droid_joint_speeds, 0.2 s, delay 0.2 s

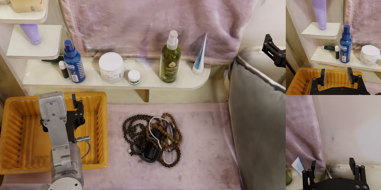R joints 11 8 3 -117 8 53 7, 570 -228 329, 96 12 -26, 13 -99 0, 71. L joints 12 4 11 -118 -9 30 28, 486 242 198, 93 24 -30, 25 -97 -1, 50. Camera 120 56 894, 49 1 -87, 2 -100 0

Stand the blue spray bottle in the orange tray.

[0.00, 0.00, 0.00, 0.00, 0.00, 0.00, 0.00, 0.00, -0.23, 0.11, 0.23, 0.13, -0.30, -0.03, 0.40, 0.31]
